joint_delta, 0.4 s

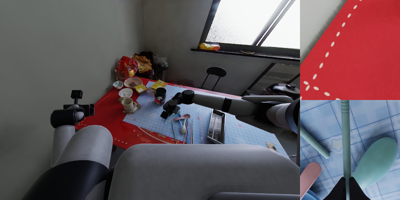R joints -42 41 -64 -102 -40 0 -74, 461 -86 74, 1 -1 -100, 62 78 -1, 3. L joints 28 28 51 -147 21 74 -16, 410 468 200, 70 33 -63, 25 -94 -22, 89. Torso joints 650. Base. Camera 61 59 627, 71 1 -71, 1 -100 0

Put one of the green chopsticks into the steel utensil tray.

R493672500472516367591497 B500500500
